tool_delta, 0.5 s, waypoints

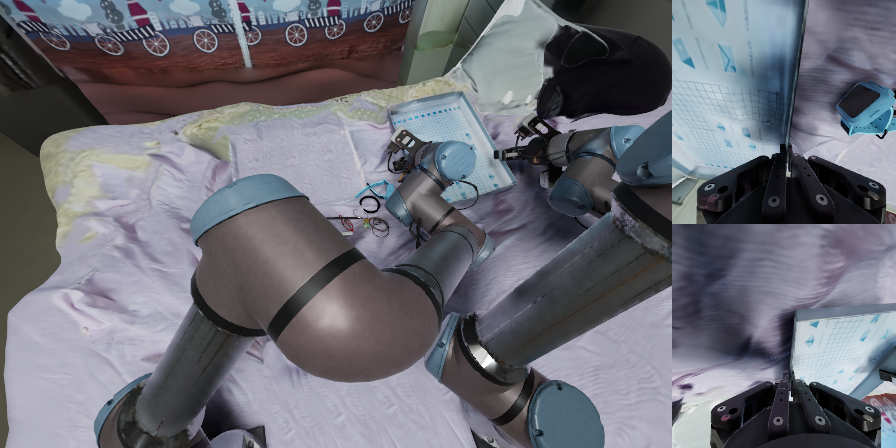R 471 701 538, -31 78 54, -94 -17 -29, 4. L 209 710 531, -7 78 62, -94 16 -30, 4. Camera 785, 0 91 41, 100 0 0

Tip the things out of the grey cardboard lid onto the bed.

R501500500500500500524 L501500501500500500524
